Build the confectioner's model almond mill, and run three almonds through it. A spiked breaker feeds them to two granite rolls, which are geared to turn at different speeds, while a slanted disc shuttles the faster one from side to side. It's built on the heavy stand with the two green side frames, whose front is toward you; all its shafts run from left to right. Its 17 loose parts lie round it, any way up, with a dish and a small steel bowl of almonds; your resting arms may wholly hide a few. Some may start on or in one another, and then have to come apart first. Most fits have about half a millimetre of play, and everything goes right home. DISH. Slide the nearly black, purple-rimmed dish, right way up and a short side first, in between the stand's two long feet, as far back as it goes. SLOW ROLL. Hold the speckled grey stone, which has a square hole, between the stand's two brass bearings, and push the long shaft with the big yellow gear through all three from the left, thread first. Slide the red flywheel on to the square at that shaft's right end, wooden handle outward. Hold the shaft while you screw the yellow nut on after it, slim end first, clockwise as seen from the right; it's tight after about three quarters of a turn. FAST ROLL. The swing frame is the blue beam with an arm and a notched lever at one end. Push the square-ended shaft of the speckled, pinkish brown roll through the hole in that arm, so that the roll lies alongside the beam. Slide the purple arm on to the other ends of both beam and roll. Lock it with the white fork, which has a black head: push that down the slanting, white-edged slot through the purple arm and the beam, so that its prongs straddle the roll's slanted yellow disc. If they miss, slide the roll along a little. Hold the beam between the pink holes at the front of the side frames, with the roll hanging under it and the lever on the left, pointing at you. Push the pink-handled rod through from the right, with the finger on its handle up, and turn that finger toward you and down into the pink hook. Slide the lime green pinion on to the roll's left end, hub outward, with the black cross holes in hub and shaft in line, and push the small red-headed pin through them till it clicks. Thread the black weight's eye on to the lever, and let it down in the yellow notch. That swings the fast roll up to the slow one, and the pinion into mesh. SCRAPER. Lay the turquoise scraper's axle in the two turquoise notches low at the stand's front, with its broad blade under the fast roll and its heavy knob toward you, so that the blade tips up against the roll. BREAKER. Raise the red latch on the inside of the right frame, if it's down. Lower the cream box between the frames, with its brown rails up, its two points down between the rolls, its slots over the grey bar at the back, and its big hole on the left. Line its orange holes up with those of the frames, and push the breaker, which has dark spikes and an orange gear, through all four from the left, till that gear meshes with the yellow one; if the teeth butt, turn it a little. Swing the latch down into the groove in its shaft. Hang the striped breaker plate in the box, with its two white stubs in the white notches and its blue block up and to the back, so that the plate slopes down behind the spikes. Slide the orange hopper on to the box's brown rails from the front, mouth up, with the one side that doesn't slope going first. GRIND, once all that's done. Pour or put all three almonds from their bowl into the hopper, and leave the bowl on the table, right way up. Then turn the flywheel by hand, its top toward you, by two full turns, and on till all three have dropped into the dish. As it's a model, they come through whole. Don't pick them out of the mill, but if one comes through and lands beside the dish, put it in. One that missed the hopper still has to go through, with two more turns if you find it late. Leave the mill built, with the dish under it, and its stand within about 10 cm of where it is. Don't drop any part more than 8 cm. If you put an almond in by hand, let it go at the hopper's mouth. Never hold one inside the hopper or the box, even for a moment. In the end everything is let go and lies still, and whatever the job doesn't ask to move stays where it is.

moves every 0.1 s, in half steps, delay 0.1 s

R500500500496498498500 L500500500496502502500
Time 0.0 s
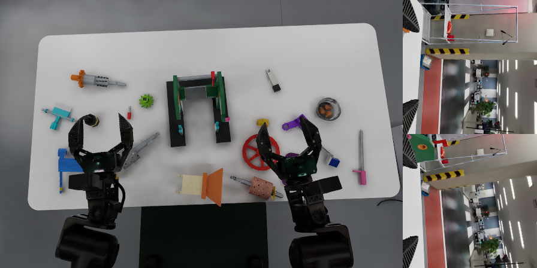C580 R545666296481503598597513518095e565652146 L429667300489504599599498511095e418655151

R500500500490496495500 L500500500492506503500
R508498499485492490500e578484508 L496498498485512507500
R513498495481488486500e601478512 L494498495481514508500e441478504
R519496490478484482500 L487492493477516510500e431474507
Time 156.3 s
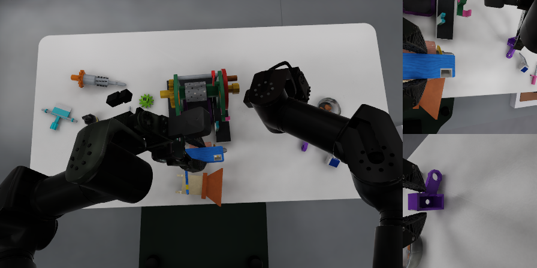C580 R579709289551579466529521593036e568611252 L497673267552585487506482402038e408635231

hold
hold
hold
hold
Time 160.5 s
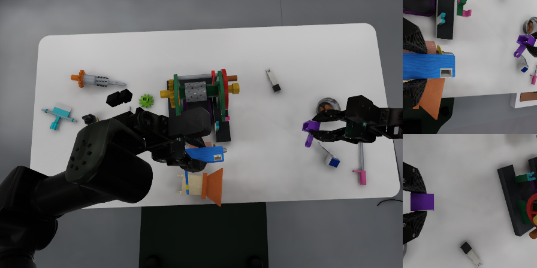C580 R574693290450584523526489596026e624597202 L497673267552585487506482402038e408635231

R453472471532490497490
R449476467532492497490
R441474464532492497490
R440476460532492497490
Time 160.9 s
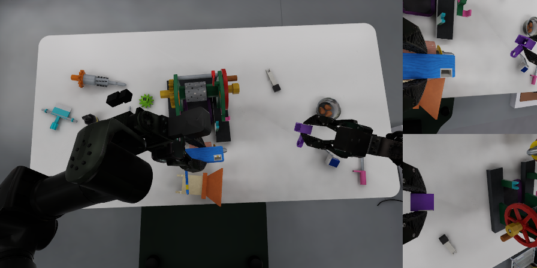C580 R565687287451578540521466592026e626592193 L497673267552585487506482402038e408635231

R434476459530492497490
R434480459528492497490
R457488472516494500490
R457490470516494500490
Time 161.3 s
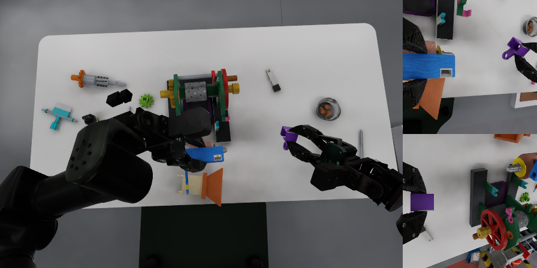C580 R553682281451568554515445582026e627589188 L497673267552585487506482402038e408635231

R450480475529494495490
R455490469516494498490
R455490469518496500490
R448482475528496497490
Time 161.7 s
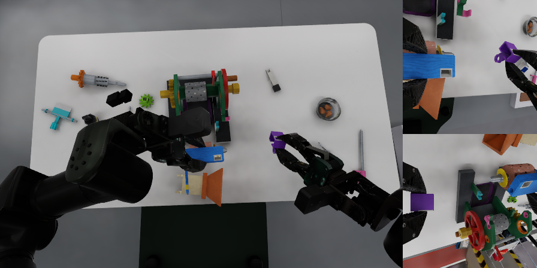C580 R544678278451557566510429570026e627590187 L497673267552585487506482402038e408635231

R453494469514494499490
R455494471516494500490
R448486477530494497490
R431490463530492499490
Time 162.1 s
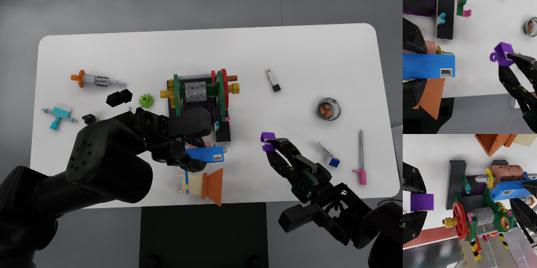C580 R534674274449544574506416554026e627595190 L497673267552585487506482402038e408635231

R437494466528492497490
R462500474514496499490
R468502479514496499490
R467496487522496496490
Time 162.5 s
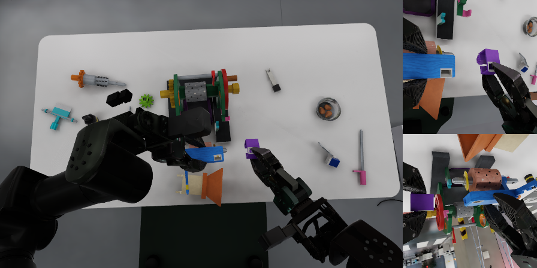C580 R525671271447531579502408538026e625604193 L497673267552585487506482402038e408635231

R468506483516496498490e488548501
R475508486512496499490e488542495
R481508492512498499490
R482504494510498499490
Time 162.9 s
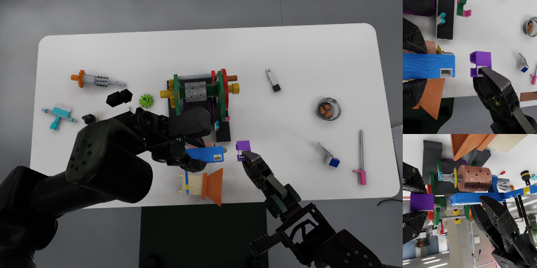C580 R520671269445523581500404527026e623611194 L497673267552585487506482402038e408635231

R485506492508498499490
R490504495
R490506495504500498490
R488504497506498499490
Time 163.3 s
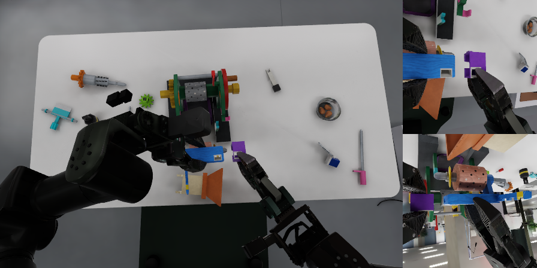C580 R518671269445519581499403522026e621615195 L497673267552585487506482402038e408635231

R484506494506498499490
R490504497
R494506495
R500504498
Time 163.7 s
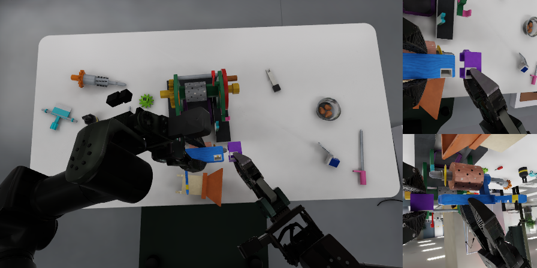C580 R516671269444517581499402519026e620618196 L497673267552585487506482402038e408635231

R500504498
R500504498
R500504498
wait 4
R496502498
R490504495
R486502497
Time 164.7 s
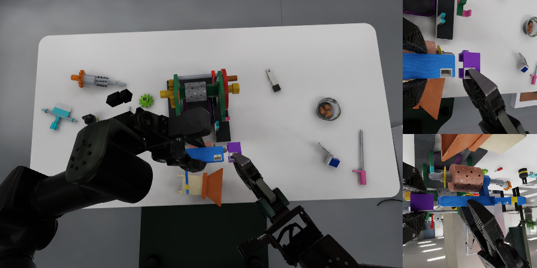C580 R514672268444517581499402520026e619619196 L497673267552585487506482402038e408635231

R484502496
R484500498
R490500499
R490498499
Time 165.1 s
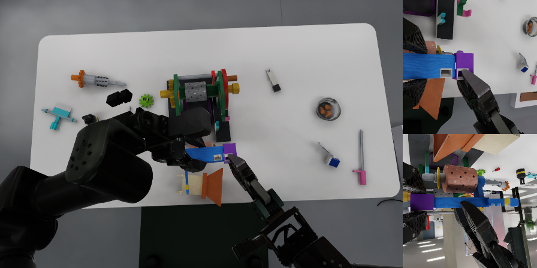C580 R512672268444517581499402520026e618622197 L497673267552585487506482402038e408635231

R488500499
R490500499
hold
hold
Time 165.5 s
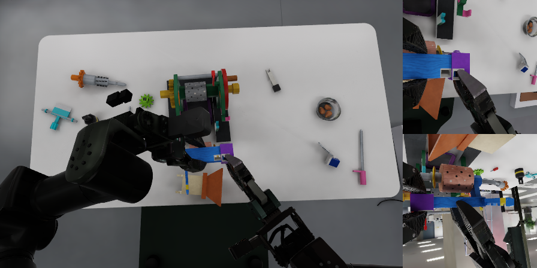C580 R510672268444517581499402520026e617623198 L497673267552585487506482402038e408635231

hold
R494500499
R488500499
R490500499
R492500499
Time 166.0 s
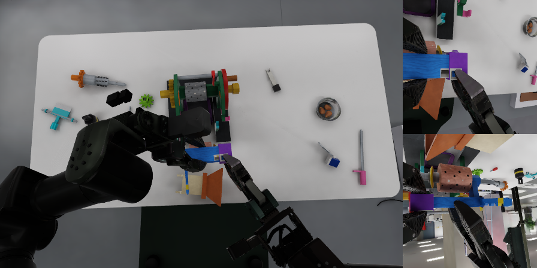C580 R509672268445517582498402520026e616624198 L497673268552585488506482402038e408635231

R488500499
R490500497
R496500498
hold
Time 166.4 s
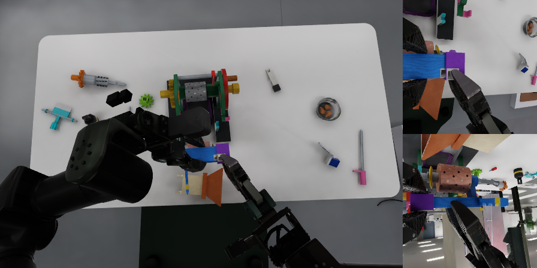C580 R508672268445517581498402520026e615626199 L497673268552585488506482402038e408635231

hold
R494500499
R488500499
R484500498
R484500498
R492500499
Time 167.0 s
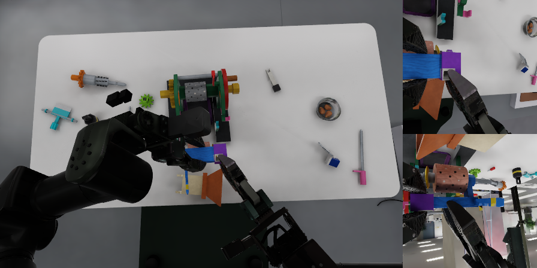C580 R506672268445517581499402520026e614627199 L497673268552585488506482402038e408635231

hold
hold
hold
R498500500500498500520
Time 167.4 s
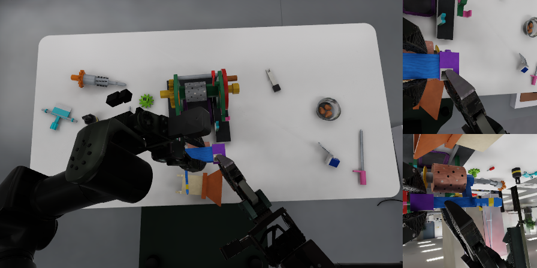C580 R505672268445517581499402520026e613627199 L497673268552585488506482402038e408635231

R498500500500498500520
R502500502500500498516
R504500502500500498507
hold
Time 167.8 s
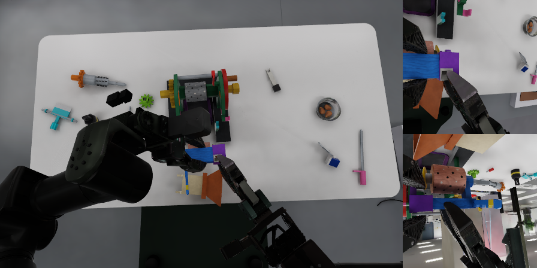C580 R505672267444518581498402520044e614627199 L497673267552584487506481402038e408635231

hold
hold
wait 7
R505498490
R512496481
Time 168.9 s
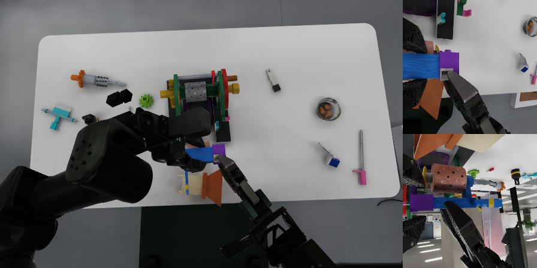C580 R506671267444517581498402519044e615626198 L497673267552584487506481402038e408635231

R524494464 L500506520
R531494453498502502500 L498510540498500500490
R533498453493510511500 L495508550
R532502459488518521500 L497506550
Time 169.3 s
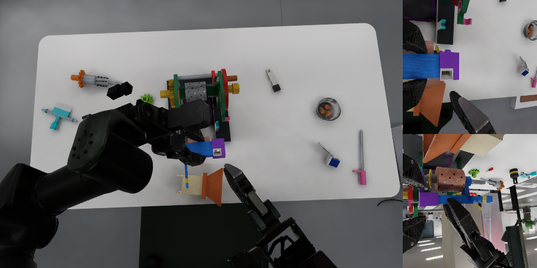C580 R511670260446516582502402520044e618623194 L496675274552584487506481402038e409634232

R542506464484520525500 L498504542
R551508469483522526500 L499502532
R563512474486522525483 L500500516
R565518476488520523483 L502500504
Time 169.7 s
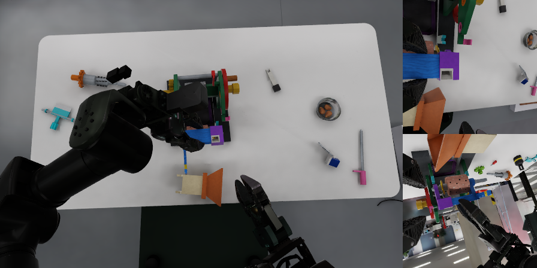C580 R523671252457516589528409530037e620618188 L496675281552585487507481402038e410632234

R550514485492514515487
R552518487493512513495
R562520484490514517500
R568524485490516515500
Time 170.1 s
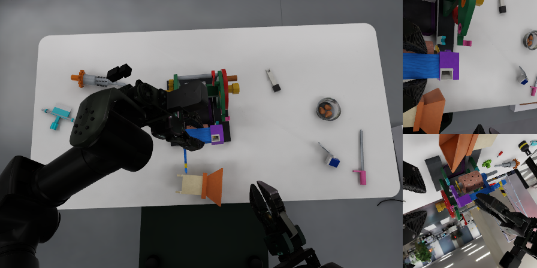C580 R534675249464516592543415532028e623611185 L496675281552584487506481402038e410632234

R568524485491514513500
R570524485490514515500
R574526485490514515500
R547518489495508508500
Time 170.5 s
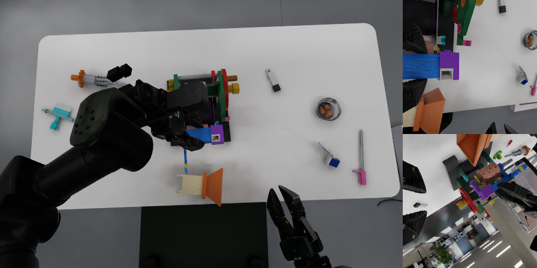C580 R547678247471518594555423532028e625604184 L496675280552584487506481402038e410632235

R547518489495508508500
R560522484491512513500
R574530483491514513500
R548520487493508507500
